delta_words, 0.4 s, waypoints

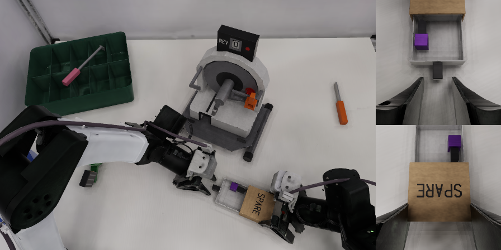R 152 681 160, -77 54 34, 40 0 92, 72. L 19 680 219, 81 47 -36, -41 0 -91, 34. Camera 703, -5 86 50, 100 5 0

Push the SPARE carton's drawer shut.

R right 0 tipaway 0 close 11 L right 9 up 1 near 3 tipnear 1 cw 1 tipright 2 open 1
